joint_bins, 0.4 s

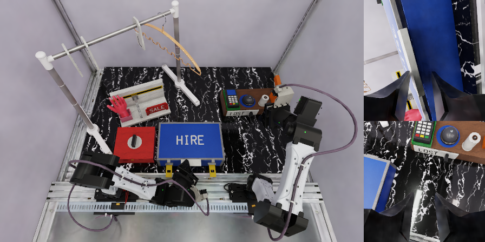R joints -23 53 68 -56 -31 -25, 244 -323 271, 79 21 -58, 26 -96 1, 31. L joints -101 90 35 7 -55 46, 99 -8 85, 74 -53 -43, -36 23 -90, 31. Camera -171 12 947, 50 0 -86, 0 -100 0

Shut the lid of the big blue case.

128 128 128 128 128 128 92 127 134 127 130 126 128 90
